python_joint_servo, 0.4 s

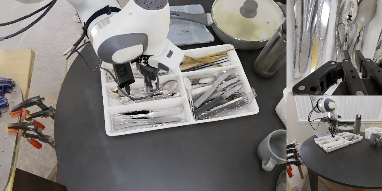R joints 7 33 6 -122 -9 154 10, 547 137 86, -1 -2 -100, -20 98 -2, 16. Camera 517 -243 766, 1 45 -89, 100 -6 -2
arm.servo_j([0.130, 0.575, 0.107, -2.127, -0.159, 2.682, 0.177])
arm.gripper.move(0.016)

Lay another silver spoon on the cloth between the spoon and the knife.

arm.servo_j([0.127, 0.589, 0.100, -2.146, -0.135, 2.730, 0.226])
arm.gripper.move(0.017)
